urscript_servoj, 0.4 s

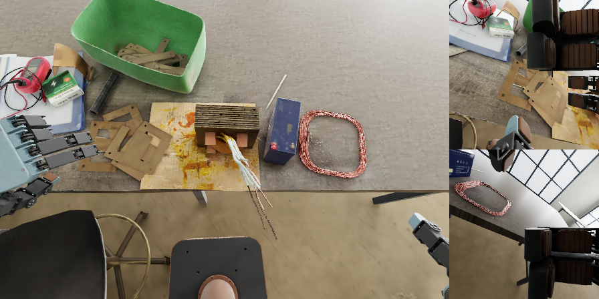R joints 89 -93 33 69 -97 -132 -37, 277 -422 177, 80 0 -60, 0 100 0, 145, tips -79 -43 124, -125 -204 91, -101 -217 86, -14 -82 62, 5 -92 53. L joints -95 -77 -119 80 -97 -95 -64, 434 294 130, 34 11 -93, 68 -72 16, 77, tips -76 68 112, -90 156 115, -66 167 113, -12 83 61, 8 92 53. Camera 282 -20 562, 36 -4 -93, -4 -100 2
servoj([1.5479, -1.6185, 0.5720, 1.2114, -1.6893, -2.2966, -0.6413]) # right
rq_move(1) # right
set_thumb([-0.079, -0.043, 0.124]) # right
set_index([-0.125, -0.204, 0.091]) # right
set_middle([-0.101, -0.217, 0.086]) # right
set_ring([-0.014, -0.082, 0.062]) # right
set_little([0.005, -0.092, 0.053]) # right
servoj([-1.6623, -1.3399, -2.0767, 1.4017, -1.6926, -1.6623, -1.1155]) # left
rq_move(122) # left
set_thumb([-0.076, 0.068, 0.112]) # left
set_index([-0.090, 0.156, 0.115]) # left
set_middle([-0.066, 0.167, 0.113]) # left
set_ring([-0.012, 0.083, 0.061]) # left
set_little([0.008, 0.092, 0.053]) # left

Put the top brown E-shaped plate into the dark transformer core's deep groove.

servoj([-1.6787, -1.5475, -2.0448, 1.2997, -1.5370, -1.3787, -1.2355]) # left
rq_move(155) # left
set_thumb([-0.075, 0.071, 0.110]) # left
set_index([-0.084, 0.142, 0.115]) # left
set_middle([-0.060, 0.153, 0.114]) # left
